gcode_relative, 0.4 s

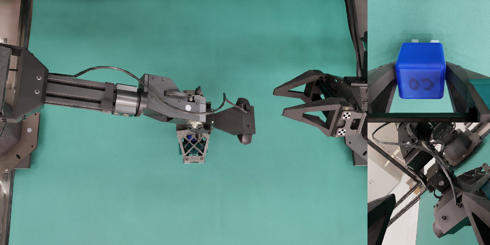R 1 -168 234, 1 100 1, 70 0 -71, 62. L -16 -3 36, 0 1 -100, -100 -2 0, 40. Camera -155 5 778, 22 1 -98, -1 -100 -2

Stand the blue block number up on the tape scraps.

T1 G91 G1 X0.0 Y0.0 Z0.0 A0.0 B0.0 C0.0 S62.8
T2 G91 G1 X-0.3 Y0.0 Z-6.5 A0.0 B0.0 C0.0 S29.2
